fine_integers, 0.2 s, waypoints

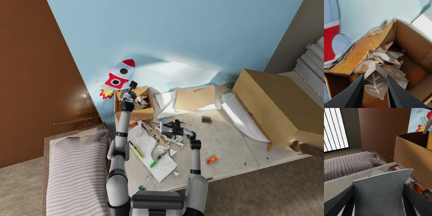R 484 -29 193, 16 99 -6, 99 -16 -5, 59. L 707 195 278, 76 -14 -64, -37 -90 -24, 28. Camera -83 1 1274, 56 -1 -83, 1 -100 3
48355,-2949,19304,-13968,-11311,-12521,5897,70673,19550,27791,-27026,6968,-13088,2845

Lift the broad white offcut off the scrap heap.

46126,-2025,19479,-12386,-10990,-12688,4666,72527,18850,25516,-27590,4861,-13865,1809
